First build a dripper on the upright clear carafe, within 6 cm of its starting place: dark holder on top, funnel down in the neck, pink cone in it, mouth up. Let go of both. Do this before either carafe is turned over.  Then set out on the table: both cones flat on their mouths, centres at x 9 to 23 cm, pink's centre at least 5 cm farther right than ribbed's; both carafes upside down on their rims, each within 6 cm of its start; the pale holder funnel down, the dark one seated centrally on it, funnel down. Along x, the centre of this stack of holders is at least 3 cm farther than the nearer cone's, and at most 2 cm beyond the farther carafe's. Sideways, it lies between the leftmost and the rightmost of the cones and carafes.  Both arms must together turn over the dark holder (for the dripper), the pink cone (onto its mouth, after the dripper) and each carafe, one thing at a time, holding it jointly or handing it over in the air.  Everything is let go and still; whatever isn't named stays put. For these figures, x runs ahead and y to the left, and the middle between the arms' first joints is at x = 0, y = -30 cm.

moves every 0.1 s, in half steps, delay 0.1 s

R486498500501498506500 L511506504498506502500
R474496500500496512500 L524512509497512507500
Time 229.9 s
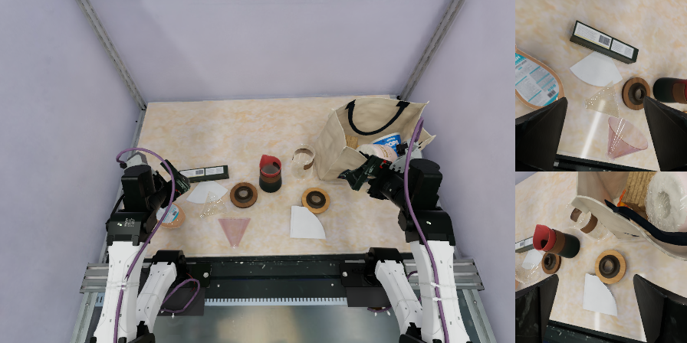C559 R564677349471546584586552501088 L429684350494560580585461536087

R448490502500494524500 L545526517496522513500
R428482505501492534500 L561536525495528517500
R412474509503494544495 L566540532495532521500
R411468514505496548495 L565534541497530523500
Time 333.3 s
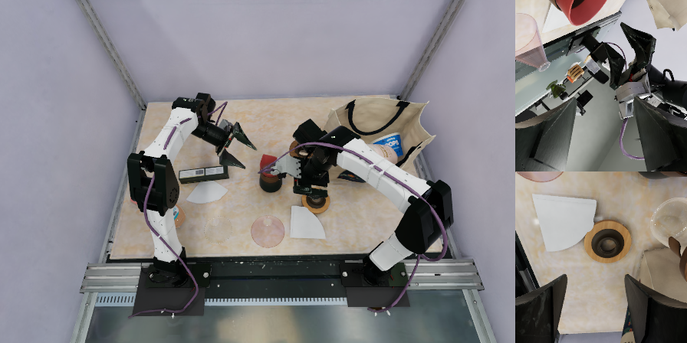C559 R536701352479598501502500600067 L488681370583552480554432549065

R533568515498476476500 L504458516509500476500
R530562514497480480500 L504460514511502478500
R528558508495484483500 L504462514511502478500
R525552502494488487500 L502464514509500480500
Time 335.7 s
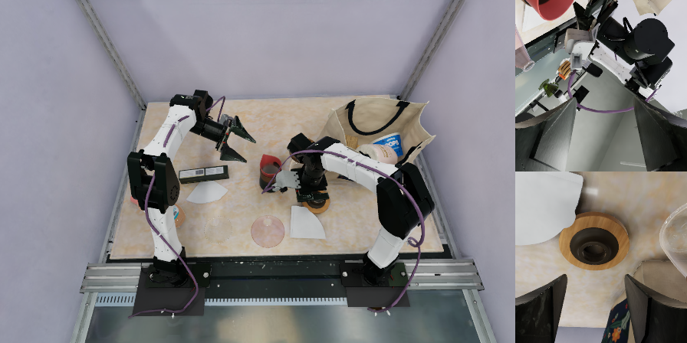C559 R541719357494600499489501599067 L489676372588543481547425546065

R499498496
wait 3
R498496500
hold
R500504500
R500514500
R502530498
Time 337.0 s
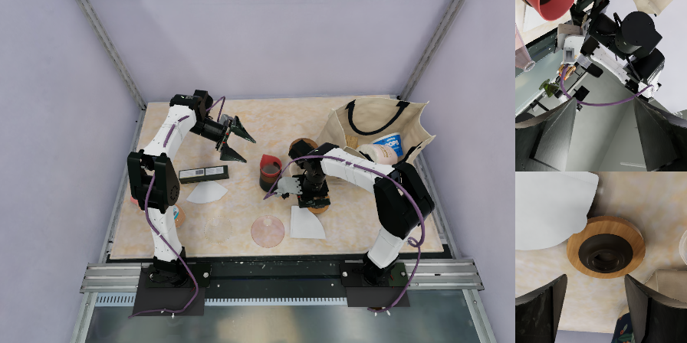C559 R543725354495600496489503599067 L489676372588544481547425546065

R491534518
R492524515
R494518511
R496512511502500502494
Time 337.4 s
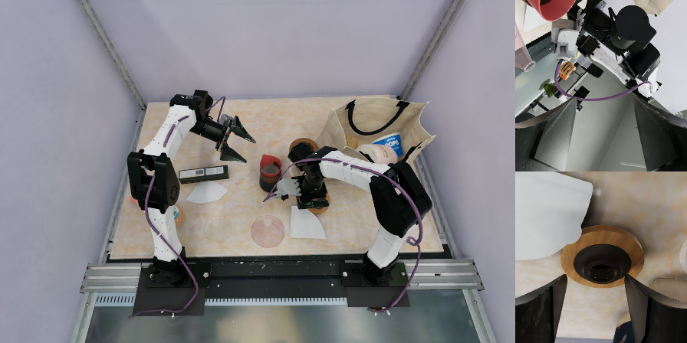C559 R543728355495600497489502599067 L489676372588544481547425546065

R497512509502500502494
R497512509500500500495
R497512507
R497508509
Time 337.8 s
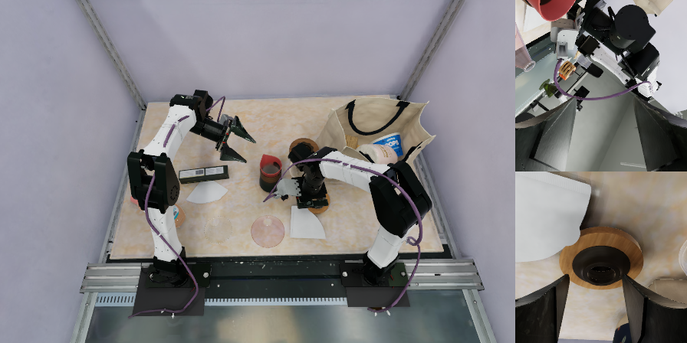C559 R543729355494600497488502599061 L489676372588544481547425546065

R497506507
R497500507502500502491
R499498504502500502491
R498498502500500502494
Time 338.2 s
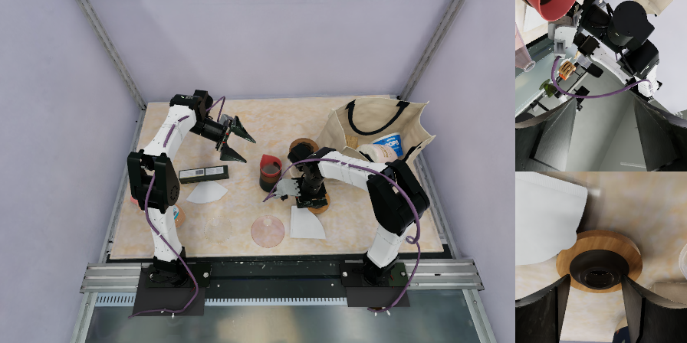C559 R542730356494600498488501599053 L489676372588544481547425546065

hold
hold
hold
R500498498500500500460
R500498498500500500460
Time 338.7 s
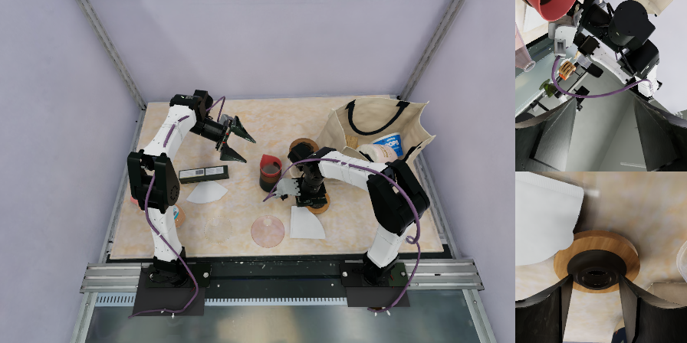C559 R542729356494600498488501599048 L489676372588544481547425546065

R502500498500500500460
R502502498500500500460
R502502498500500500460
R504498501
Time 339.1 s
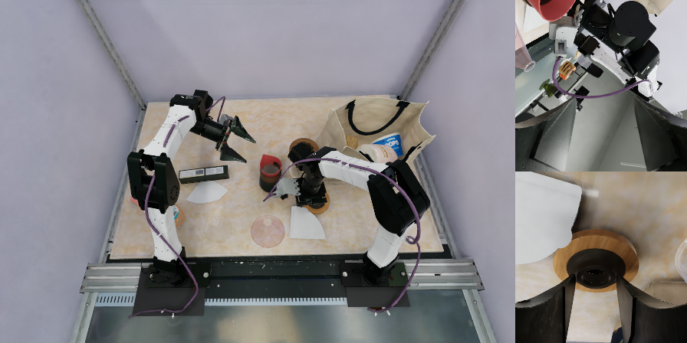C559 R542729356494600498488501599047 L489676372588544481547425546065

R507494505 L502500500
R512484510 L504502499
R517472516 L504502497500498502500
R514454510 L504504497
R505438505506500501490 L505504495
R485426484513498508460 L505500495
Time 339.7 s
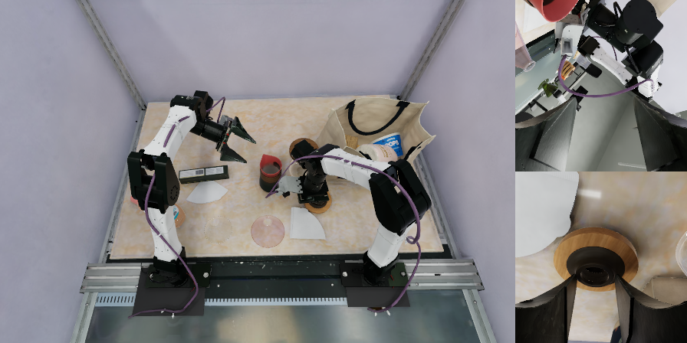C559 R544727357493600496489503599010 L489677372588544481547426548065

R474416463520496513489 L507496493
R472428466520498513500 L507494493506500501500
R500500500500500500500 L500500500500500500500
R500500500500500500500 L500500500
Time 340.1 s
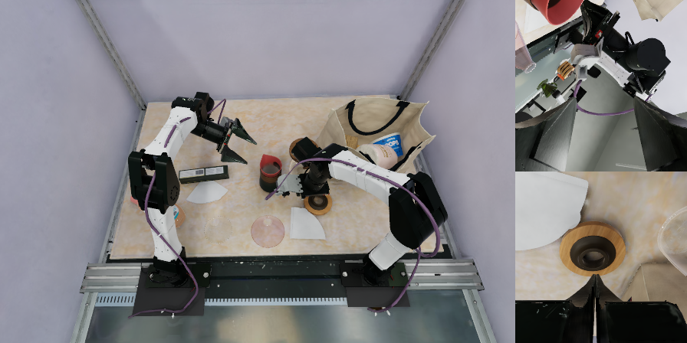C559 R540716353485599505485492599000 L490678372588544481547427549065

R505512503
R494488501506498501500
R492482503509498503500
R492484501507498503500
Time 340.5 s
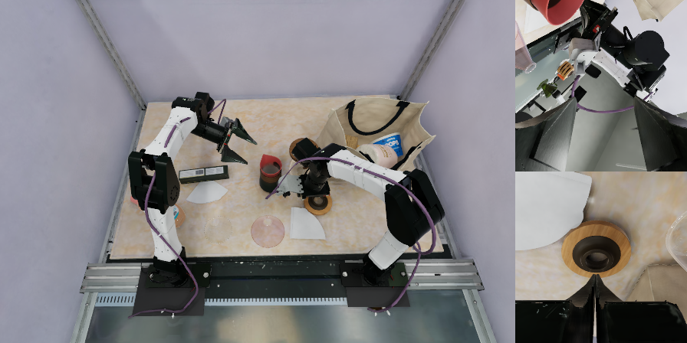C559 R542720354488599501488497599000 L490678372588544481547427549065

R492484501507498503500
R492484501507498503500
R494486503507498503500
R496492503
R498498502
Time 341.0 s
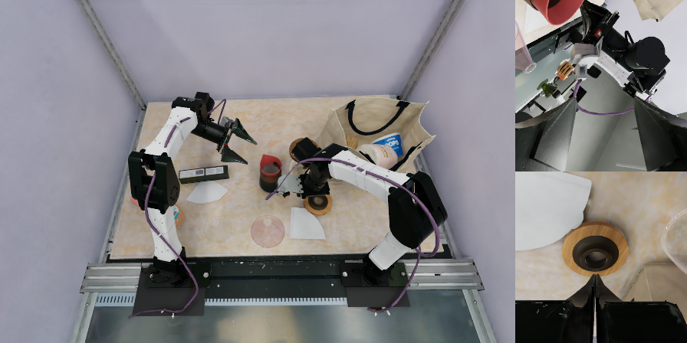C559 R541718354487599504487495599000 L490678372588544481547427549065

R500502502
hold
hold
hold
hold
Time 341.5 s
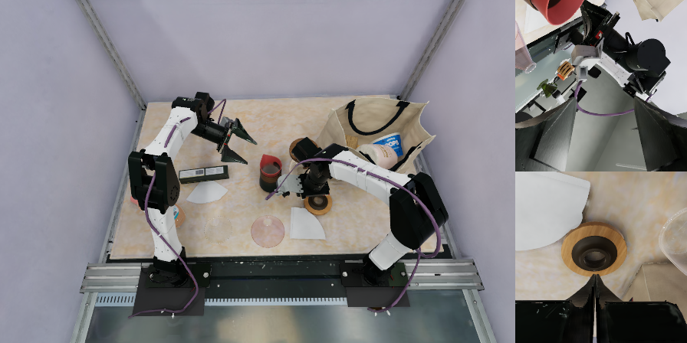C559 R541718354486599504487494599000 L490678372588544481547427549065

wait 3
R502502500498500498514
R504504499497500496509
R506504501495502495522
R506506501495502495513
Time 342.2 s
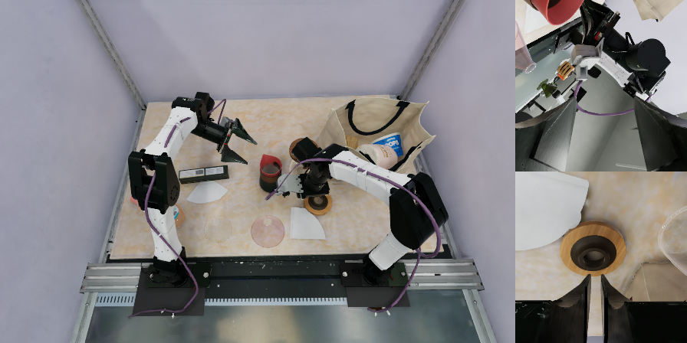C559 R541718354487599505487493599011 L490678372588544481547427549065

R508508501493502493531
R510508502491502491521
R512508502490502489532
R511506504491502491519
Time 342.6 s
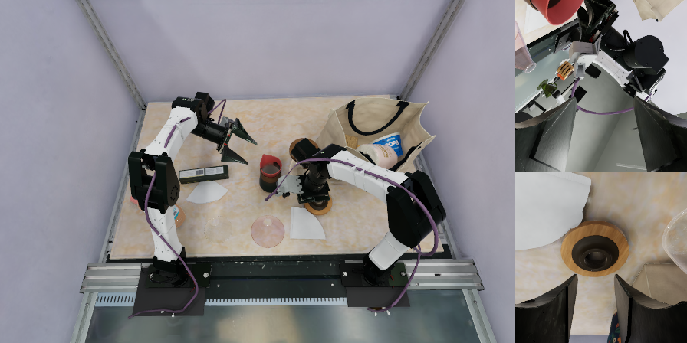C559 R542720354490599502487497599048 L490678372588544481547427549065

R507504507495504493521
R503506510497504494509
R504502512497504496506
R503506510
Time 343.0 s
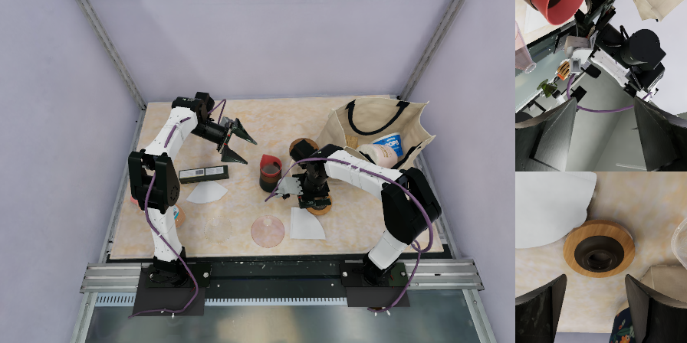C559 R543722353493600500486500599068 L490678372588544481547427549065

R502510510
R502508510
R502510510
R502512510
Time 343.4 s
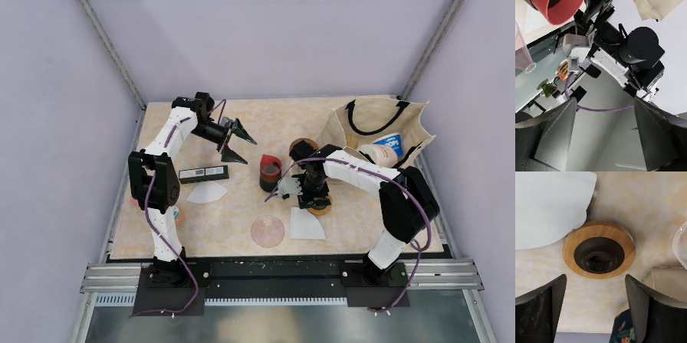C559 R543722354493600499487500599068 L490678372588544481547427549065

R503512508
R503510506
R505508505
R507508503
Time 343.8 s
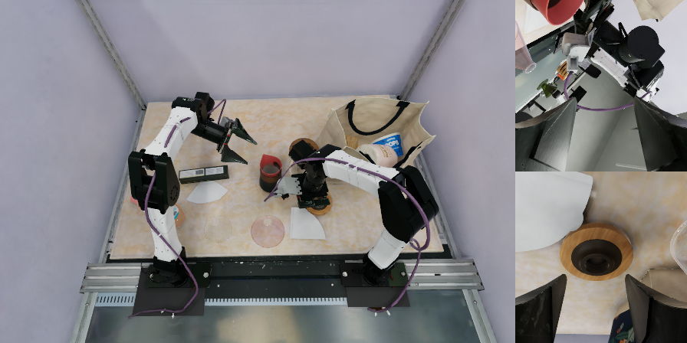C559 R542723354493600500487499599068 L490678372588544481547427549065

R507508503
R507508503
R507508503
R502504502
hold
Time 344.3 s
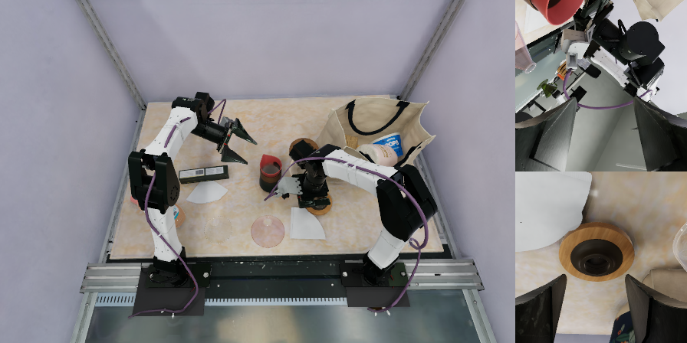C559 R543724354494600499488500599068 L490678372588544481547427549065

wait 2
R498502502
R498504502
R500512502
R502518502
R502518500
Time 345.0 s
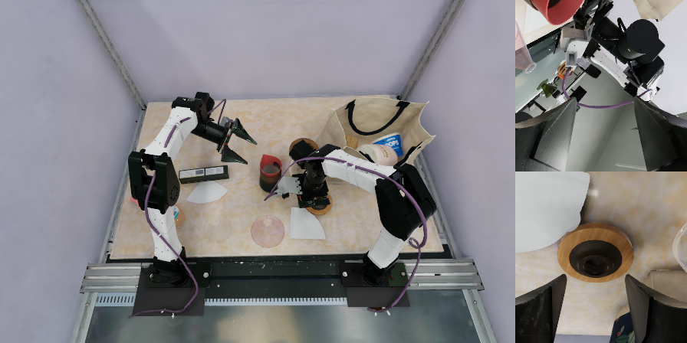C559 R543725355493600499488500599068 L490678372588544481547427549065

R504522497
R504522497
R504522497
R504520497500498502500
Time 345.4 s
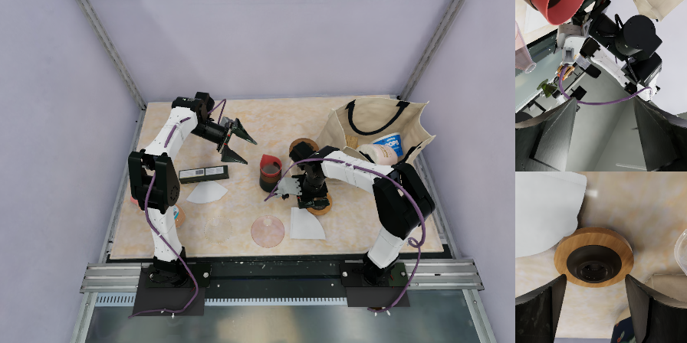C559 R543727355493600499488500599068 L490678372588544481547427549065

R504518497
R504514497
R502508498
R500504498498498500493
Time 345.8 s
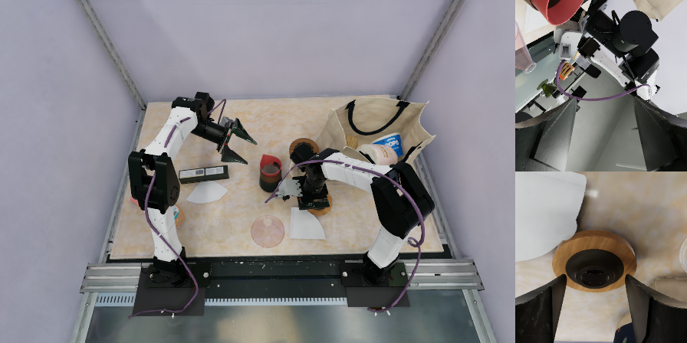C559 R543729355493600500489500599068 L490678372588544481547427549065

R502504498498498500493
R501504496498498500494
R501502496
R499502496
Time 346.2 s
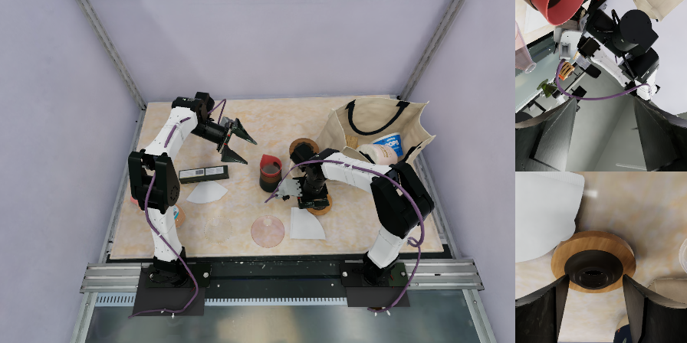C559 R543729355493600500489499599062 L490678372588544481547427549065

R499502496
R499502496498498500491
R499502496498498500491
R500502498498498500494
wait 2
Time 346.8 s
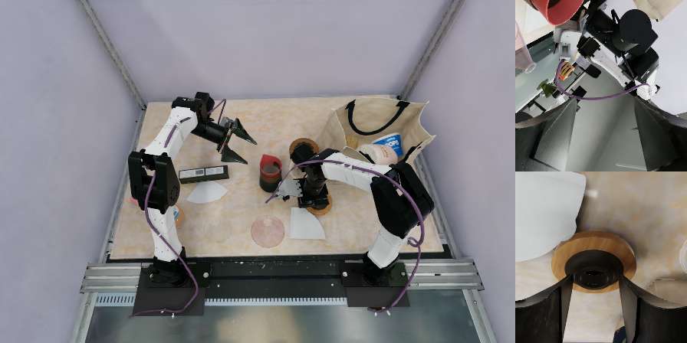C559 R543729355493600499488500599053 L490678372588544481547427549065

hold
R500500498500500500460
R502500498500502500460
R500502500500502500460
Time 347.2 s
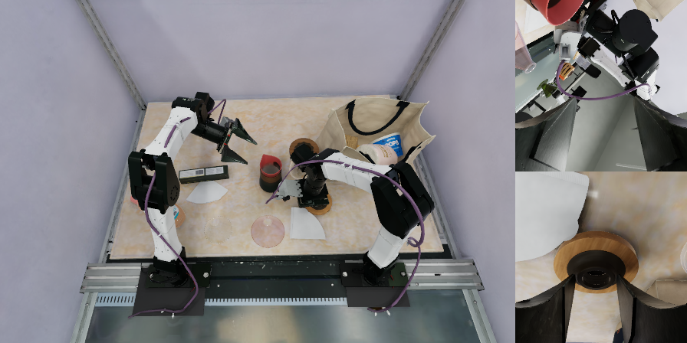C559 R543729355493600499487500599048 L490678372588544481547427549065

R500502500500502500460
R500502500500502500460
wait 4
R500500500
R500498500
hold
R500496500
R500494500
R500492500
R500494500
R500492500
R500494500
R500494500
R500494500
R500494500
R500492500
R500494500
R500492500
R500490500
R500490500
R500488500
R500488500
R500488500
R500488500
R500488500
R500488500
R500490500
R500490500
R500490500
R500490500
R500490500
R500490500
R500490500
R500490500
R500490500
R500490500
R500490500
R500490500
R500490500
R500490500
R500490500
R500488500
R500488500
R500486500
R500484500
R500484500
R500482500
R498482502
R498480502
R498480502
R498480502
R498480502
R498480502
R498480502
R498480502
R498482502
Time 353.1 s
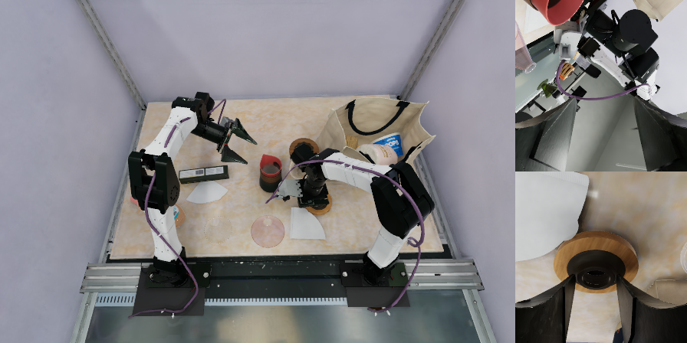C559 R544729355493600498487501599047 L490678372588544481547427549065

R498484502
R499488504502500502460
R497488507505500503460
R495490507505500503460
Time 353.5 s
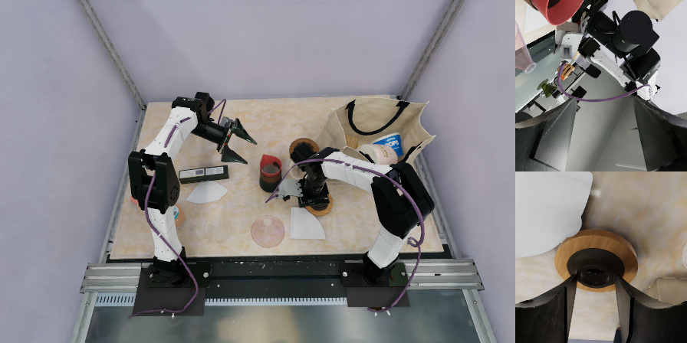C559 R544728354494600498488502599012 L490678372588544481547427549065

R497494505504500501488
R497498505
R500500500500500500500
hold
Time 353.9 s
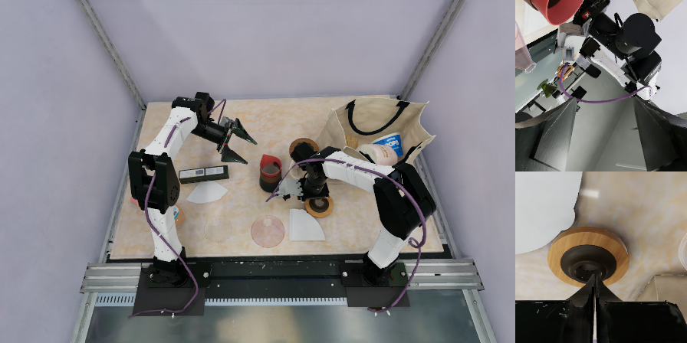C559 R544727355493600499488501599000 L490678372588544481547427549065

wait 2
L499498496496500499500
L497496490493498495500
R500492500500500500514 L495492483487498492500
R500482500500500500510 L492490477482498489500
R500468500500502502523 L492490475482498489500
R498458498503504504513 L490488475482498491500
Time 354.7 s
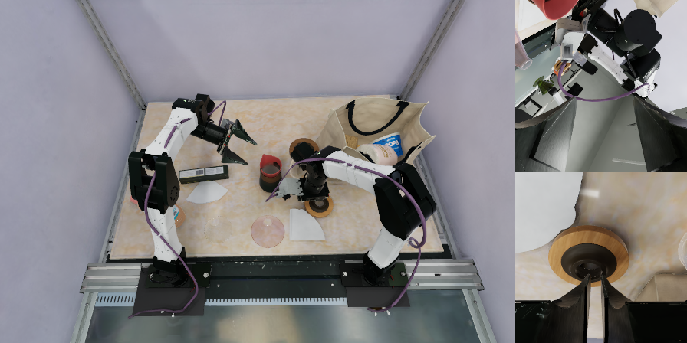C559 R544725355493600499488500599014 L490678370589540479545428552065

R497460494505512507516 L491490481487496494500
R498468488508520511507 L492490487491496495500
R495478483511530517500 L493494491493498497500
R495490479511536521500 L493496495493498497500
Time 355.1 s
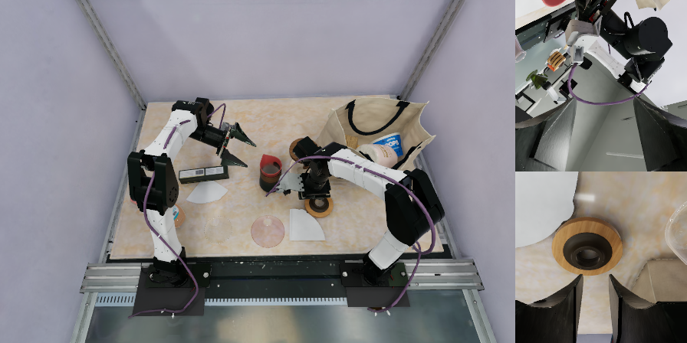C559 R543718355488599505495494600029 L490677368590537478543428555065

R494504475512540523500 L493498497494498499500
R490510477514540522500 L493500497494498499500
R486510486514542524500 L493502497
R483508493516542528500 L495502497
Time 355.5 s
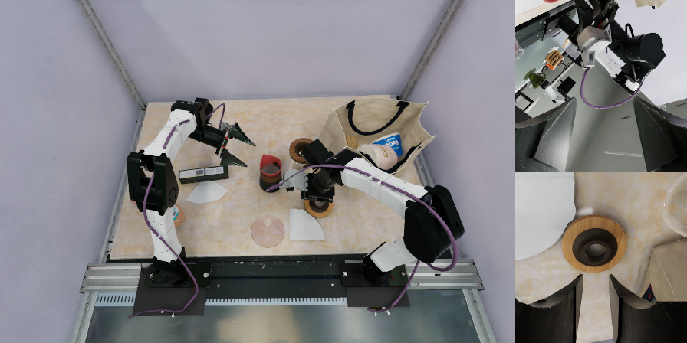C559 R544716351479597515516488598029 L489676368591536478542429556065

R481506497517544530510 L497502496
R482506499517544532510
R482504503517546532517
R483504509517546532510
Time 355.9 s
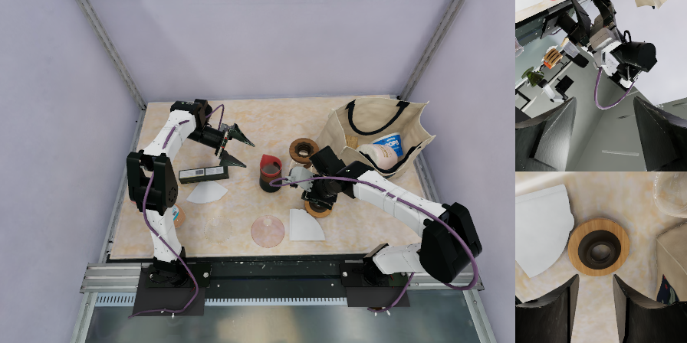C559 R543715349470592527538485591042 L489676368591536478542430557065

R486504512517548534518
R486504516515548534511
R491504520515550532515
R493500523513550530508
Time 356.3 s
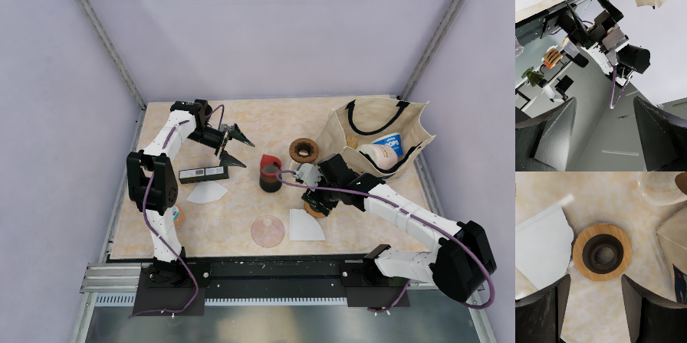C559 R542714348465585538556487582060 L489676368591536478542430557065

R500498526510554525508
R505496530506556523500
R509496531503556518500
R515500530500558516500
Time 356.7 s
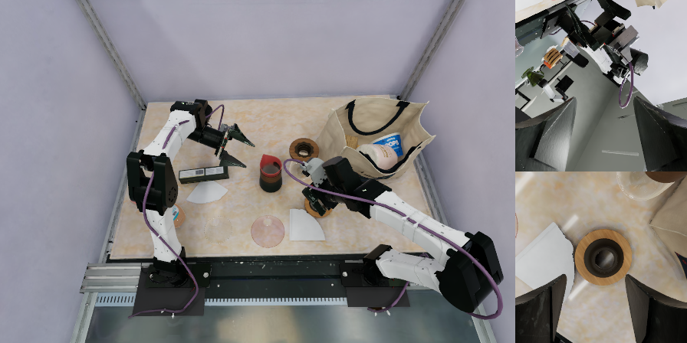C559 R542712349465580549576494564068 L489676368591536478542430557065

R519504530500554512500
R519506531500550510500
R514514528501538508500
R510520527503530506500
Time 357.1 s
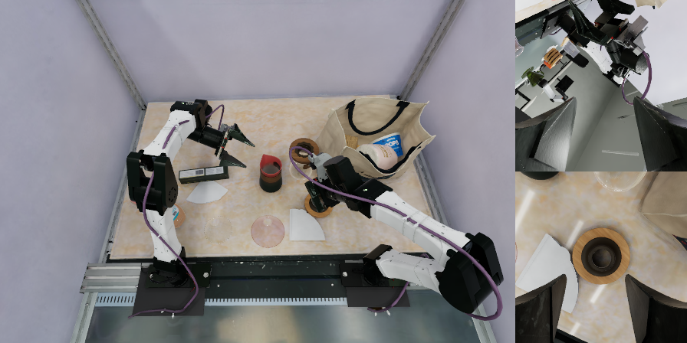C559 R544712351471580553589501546068 L489676368591536478542430557065

R506522523505520503500
R503528520504514501500
R505534517504510497500
R504538516504508497500
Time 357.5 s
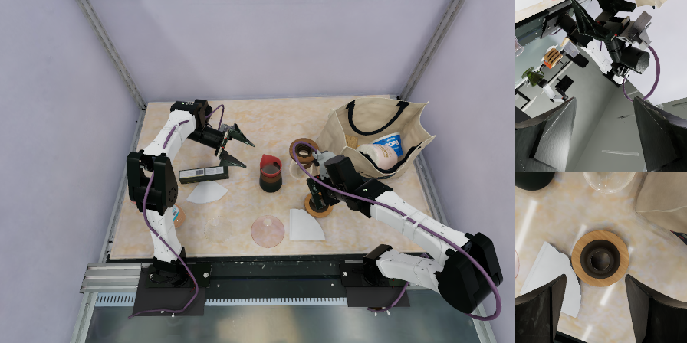C559 R544712352473579555591503541068 L489676368591536478542430557065

R504536516504508497500
R504532516504506497500
R504526516506506497500
R504524516506506497500
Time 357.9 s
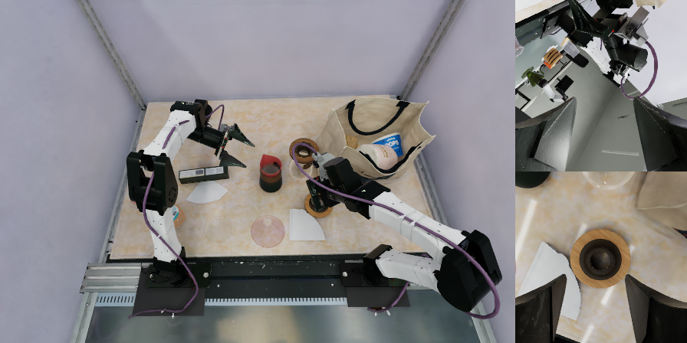C559 R544714352473579555591503540068 L489676368591536478542430557065

R504522514503506495500
R504522514503506495500
R504520514503504495500
R504518514506504497500
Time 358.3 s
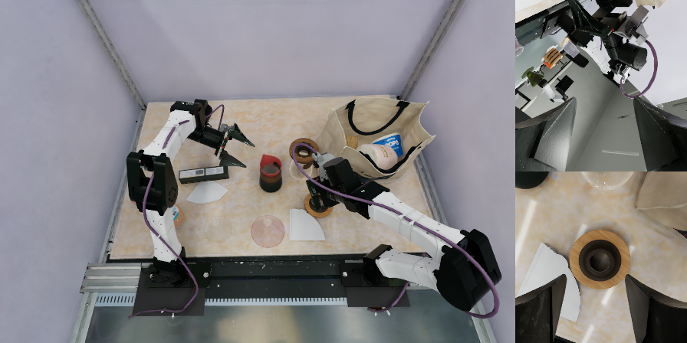C559 R544715352474579555592503540068 L489676368591536478542429557065

R504516512504504497500
R503510510
R499502508
R499498506
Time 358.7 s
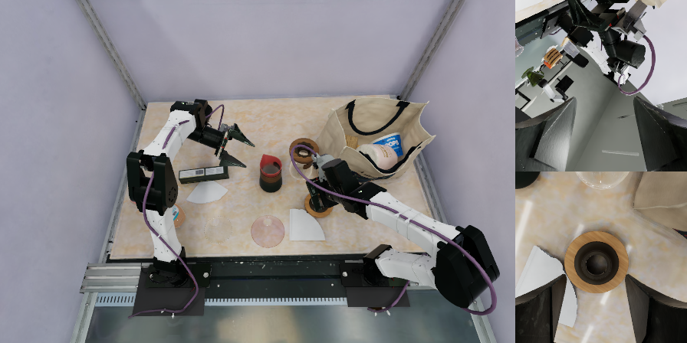C559 R545717353476579556592501538068 L489676368591536478542429557065

hold
hold
hold
hold
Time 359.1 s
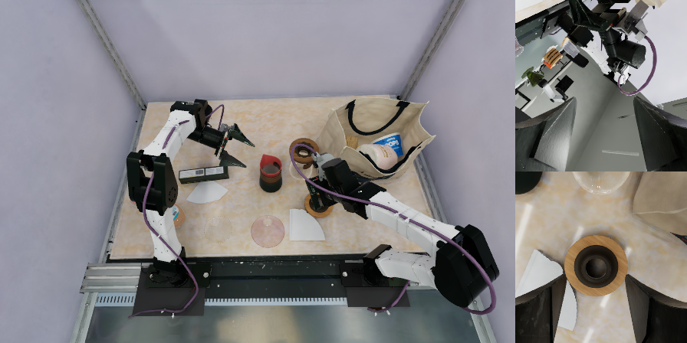C559 R545717354476578557593501538068 L489676368591536478542429557065

hold
R502502498
hold
hold
hold
R499502496
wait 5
R499510496
R499518496
R498532498
R494534503
R489528510505500503500
R486518514509500505500
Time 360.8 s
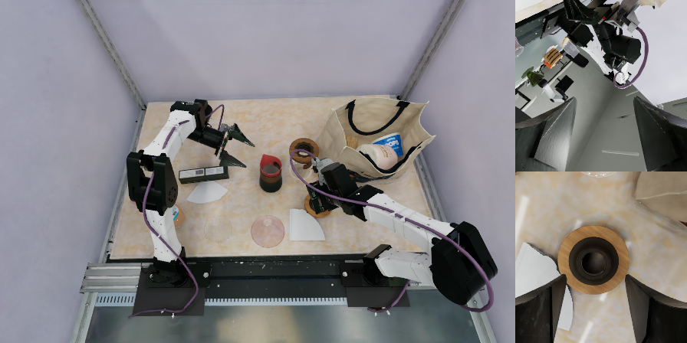C559 R546723352478581554593500538068 L489676368591536478542429557065

R484508517511498506500
R484506517511500506500
R486506516509500505500
R486504516509500505500
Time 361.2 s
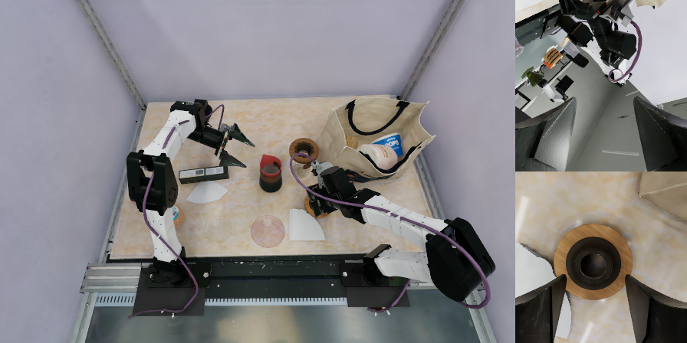C559 R546727352478581555593500537068 L489676368591536478542429557065

R488504516507500505500
R488504514507500505500
R490500514507500505500
R488498512507498503500
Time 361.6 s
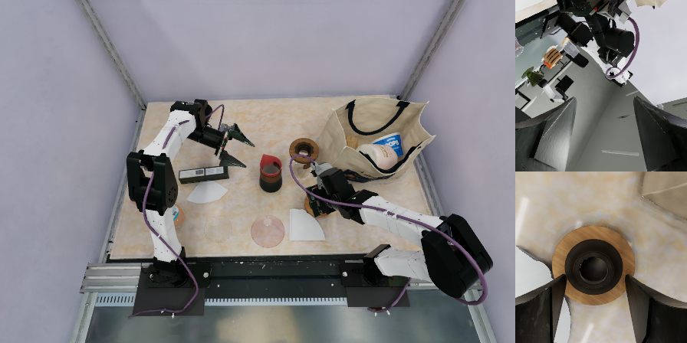C559 R546729352478581555593501537068 L489676368591536478542429557065

R490494512507498503493
R488492512507498503493
R490492512507500503494
R490492512507498503500
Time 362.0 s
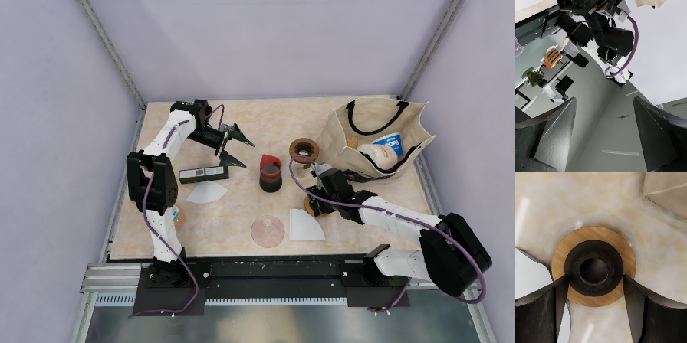C559 R546729352477580555593501537062 L489676368591536478542429557065

R492492511507500503500
R495494507
R497496505502500502491
R498498500502500500491
